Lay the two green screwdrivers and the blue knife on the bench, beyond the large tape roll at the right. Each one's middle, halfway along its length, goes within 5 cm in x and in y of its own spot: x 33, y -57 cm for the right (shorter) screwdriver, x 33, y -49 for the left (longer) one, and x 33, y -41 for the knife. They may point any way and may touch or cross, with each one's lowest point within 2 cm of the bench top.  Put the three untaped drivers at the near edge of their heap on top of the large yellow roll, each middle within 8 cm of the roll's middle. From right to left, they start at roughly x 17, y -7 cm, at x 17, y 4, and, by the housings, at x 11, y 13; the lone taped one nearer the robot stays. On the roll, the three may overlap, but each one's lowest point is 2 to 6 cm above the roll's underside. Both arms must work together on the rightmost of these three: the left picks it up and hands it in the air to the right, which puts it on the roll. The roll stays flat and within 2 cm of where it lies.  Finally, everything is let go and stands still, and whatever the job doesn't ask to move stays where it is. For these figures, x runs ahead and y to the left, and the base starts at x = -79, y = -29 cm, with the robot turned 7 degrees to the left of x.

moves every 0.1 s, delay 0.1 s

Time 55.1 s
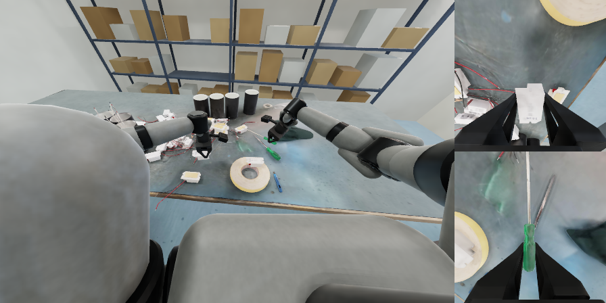C546 R563621385480596521571499571019e594555298 L477619357501600497512497401041e429547290

R510497495 L526496492502502501490e510494508
R516497493 L536497487501503500490
R518497493 L539496487501504499490
R517497494 L537496488501504500490
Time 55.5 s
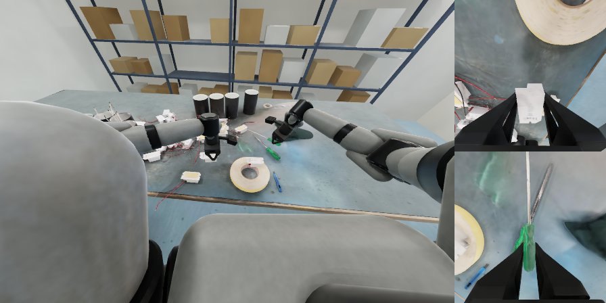C546 R568621383480596520570500571019e598555295 L487619353500600498510498401041e433547293

R515496495 L532496490502503500490
R515495495 L533496490502503500490
R516495495 L534496490502503500490
R514495496500501501490 L531496491502503500490
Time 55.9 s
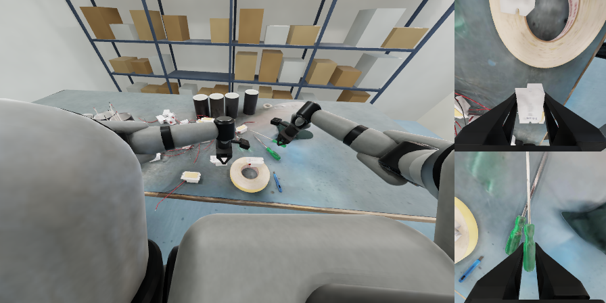C546 R575622381480596520570500571019e602554292 L500618347500600497507497400041e439548297

R514496496 L530496491502503500490
R514496496 L532496490502503500490
R511496497 L527497492502503500490
R512498496 L527496493502502500490
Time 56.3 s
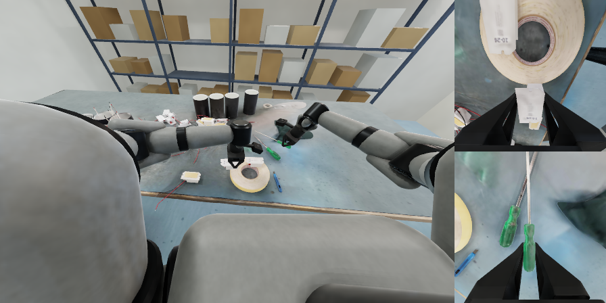C546 R581622379480596520571500570019e605553289 L513618341501600497502497400041e446550301

R512499496 L529497492502502501490
R510499496 L523497494502502500490
R510501497 L524496493502502500490
R510503497 L524497493502501501490
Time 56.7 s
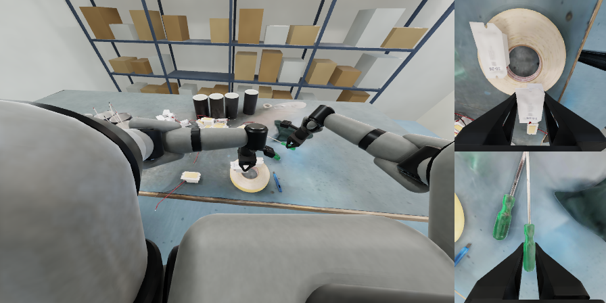C546 R586624377480596520571500570019e607552287 L522618337500600497500497400041e454551304

R511508496 L531498490502503500490
R512511496 L531497490502503499490
R510513498 L528501492
R510513499 L526506491e525502505
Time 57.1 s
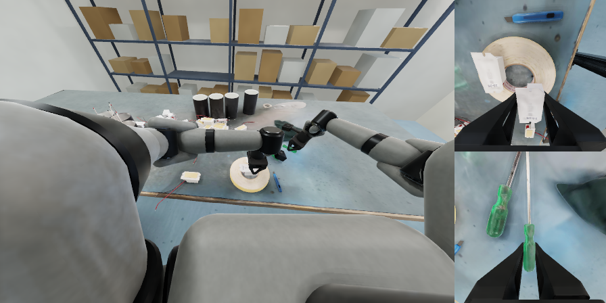C546 R589628376479596520570501571019e608554286 L533618333500600498498498400041e462552306

R506506500 L517503495e516499503
R502505500 L512507494
R502507501 L511510496
R503507502 L512512494
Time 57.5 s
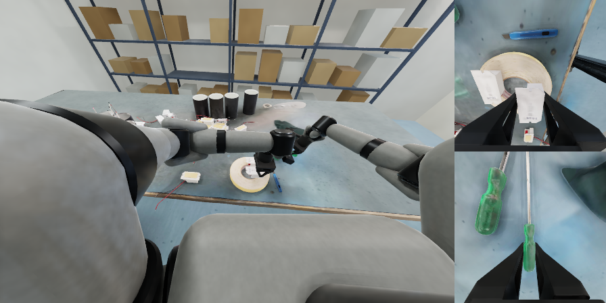C546 R591633374479596519570502571019e608556285 L539620332500600500498500400041e468553307

R501503502 L508507494
R499502502 L504506498
R500502503 L502508499
R500502503 L503510498
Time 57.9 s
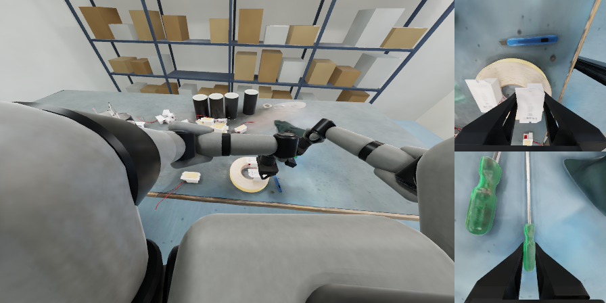C546 R592636374479596519571502571019e608557285 L542623330500600499498499400041e471556307

R500502503 L503508498
R499501503 L503507499
R500501503 L503507500
R500502502 L503507500
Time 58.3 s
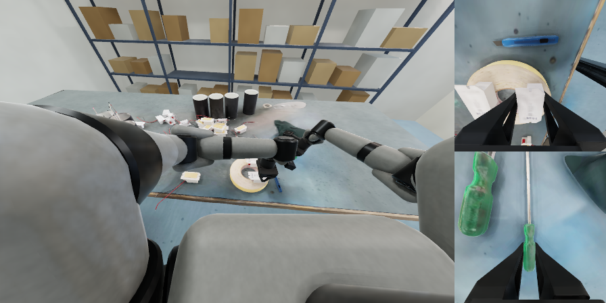C546 R592638374479596519571502571019e608558285 L542627329500600498499498400041e472558307

R500502502 L502504500
L502501501
L502500501
hold
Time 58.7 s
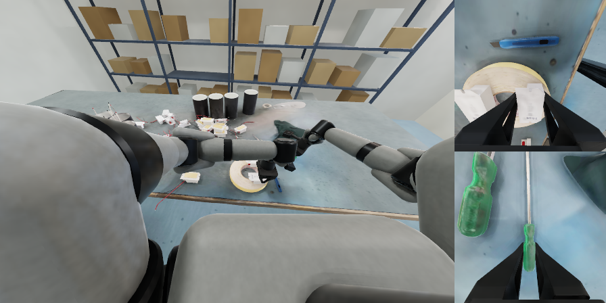C546 R595640373479596519571502571019e610560284 L545630328500600498499498400041e475561305

hold
hold
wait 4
R501501501501501499519 L500499500500501500519
R500501501501501499519 L500499500500501500519
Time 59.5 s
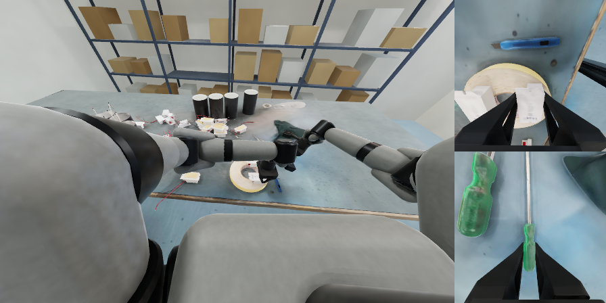C546 R595640373479596519571501571019e610560284 L546631328500600499498499400042e475561305

R500501500500501500517 L499498500500500501517
R498501498
R498501498
R498501498
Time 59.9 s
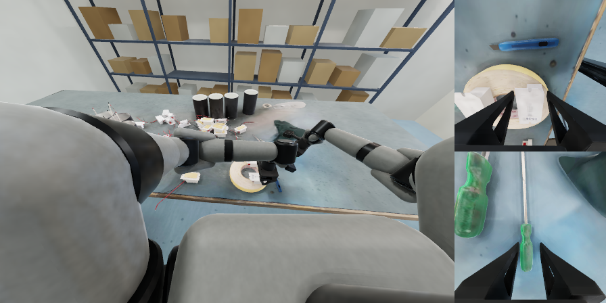C546 R596640374480596521571500570036e610561284 L546631328500600499497499400058e475561305

R498500499
R499491499 L499491500
R500481498 L499484500
R501472498500495499500 L491478503
R505467498500491497500 L484476504
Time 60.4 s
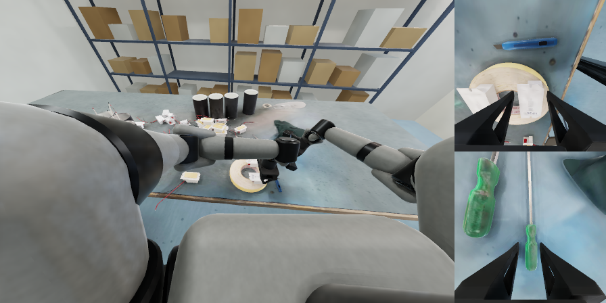C546 R594638373478596519571503571036e611559283 L546627328499600500496500400058e474559306

R506469499500487496500 L471481510500497501500
R503474499500485496500 L464487512500496502500
R502482498500488496500 L468493508499497502500
R501484497500489496500 L469496509499497501500
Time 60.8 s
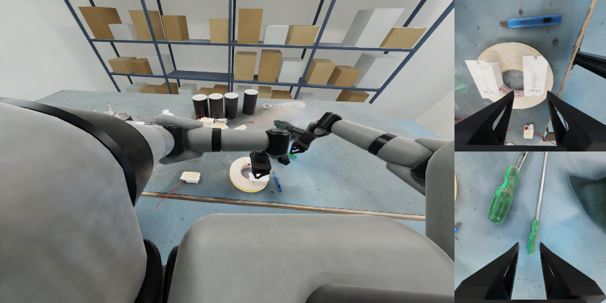C546 R594630371478597513558503582036e613552283 L535622331497600500499500400058e466552306

R500484496500487496500 L468497509500498501500
R501484497500488496500 L468498509500497502500e478483494
R501485496500488496500 L467498509499497502500e480481494
R499487494500486496500 L466496512500497502500
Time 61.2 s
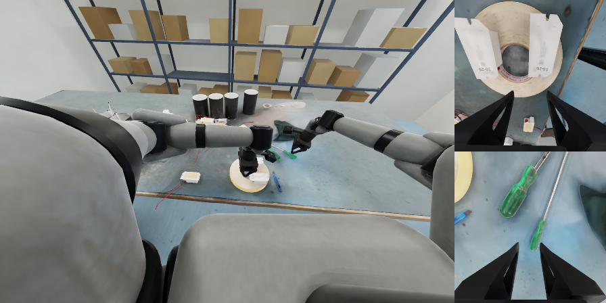C546 R590624370480598507543502590036e611547283 L521619334495600499501499400058e455546305

R499488495501487497500 L466498511501496502500
R499489495501488496500 L467499508500497502500
R500490494500487495500 L467498508499498502500
R498491494500487496500 L468498508500497502500
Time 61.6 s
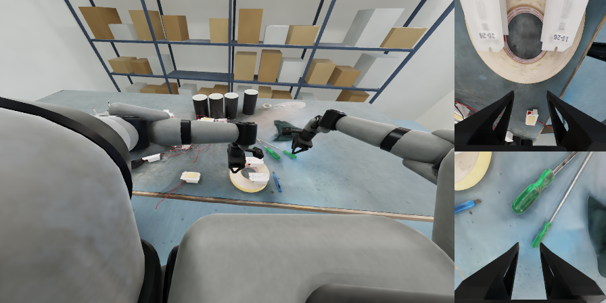C546 R589622367483599503526502596036e612544282 L508619339493600499505500400058e448542302

R498491495501487497500 L467499507500496503500
R499492494501486496500 L465500507499497503500e487482490
R499493494501488496500 L468499507499497502500e489482491
R498493494501488496500 L466497510500496502500
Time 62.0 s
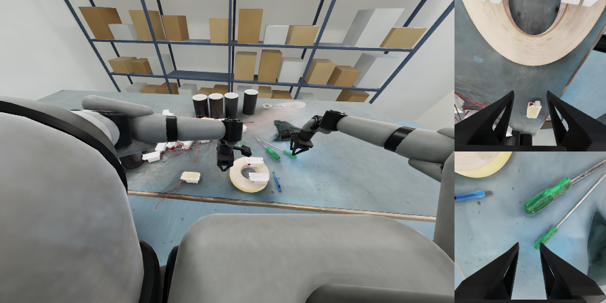C546 R587621364486599499508502600036e612542281 L496620341489599498508499400058e442537298

R498493494501486496500 L465498510500496503500
R498493494501488497500 L467499507500496503500
R499494494502488496500 L467499507500497503500
R499494493502486496500 L465499509499497503500
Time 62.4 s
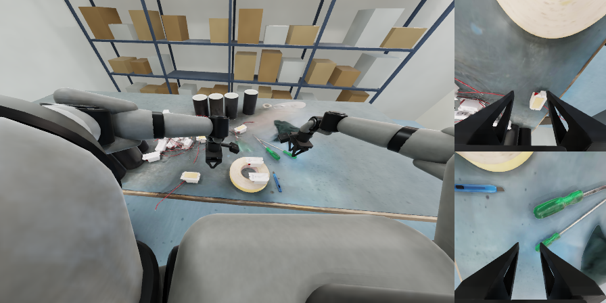C546 R585621361491600498491501600036e613540280 L483620345486599497513499401058e438533295

R498495494501488496500 L466498509500497503500
R499495495501488496500 L465498509500497503500
R498494494502486496500 L464499508500497503500
R498494494502488497500 L466499508500496503500
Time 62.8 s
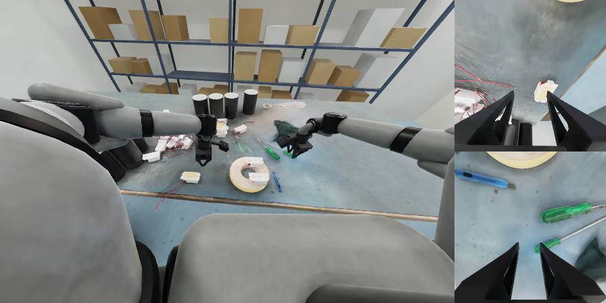C546 R583621359495600497473501596036e614539279 L471620348483598496516499401058e435530292

R498495495502488497500 L466498508500496503500
R498495494503486496500 L466498509499497503500
R497495494502488497500 L469498507499497503500
R498495494502487497500 L468498507500497503500
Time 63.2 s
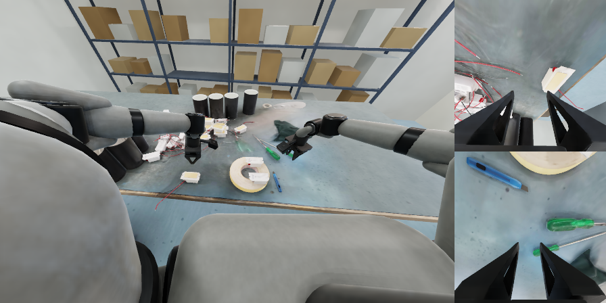C546 R581621355500600498456502590036e614538278 L458620352479598494521499402058e433529290

R499494495504485496500 L466499508500497502500
R498495495503488497500 L471499506500497502500
R497495495503488498500 L470499506499497502500
R497495494504485497500 L469499508499497502500
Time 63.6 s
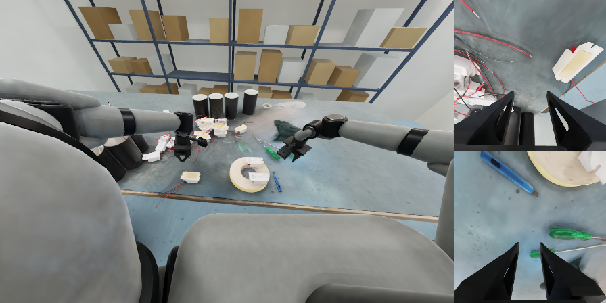C546 R580621353504600500441502581036e615537276 L446620354476597493525499403058e431528288

R497495495503488498500 L476498508500497502500
R497495495503488498500 L476498507500498501500
R496495494504484497500 L472500507499498501500
R493496490505481497500 L464499508500496502500
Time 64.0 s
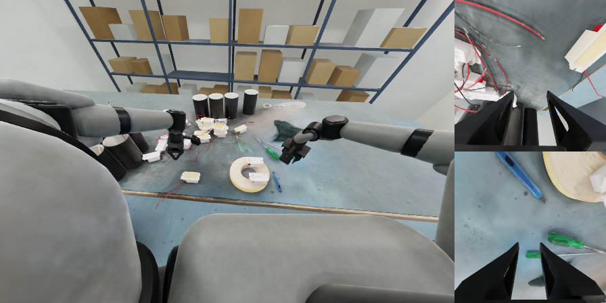C546 R578621350507600505427502568036e615536275 L436620357473596492527499404058e431528288

R494496490505481498500 L465500507500496502500
R495496491505481498500 L469501507499497502500
R495496491505482498500 L470501507499498502500
R493497489505482498500 L474501507
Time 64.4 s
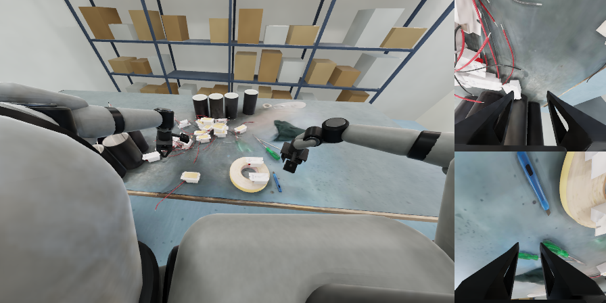C546 R575622346507599513411501546036e616534273 L421619360470595490532500405058e430529288

R493498489505481498500 L478502507499499500500
R493499488504481499500 L478504506499498501500
R492499487504482499500 L479505506
R492501486505482500500 L481506506499499500500
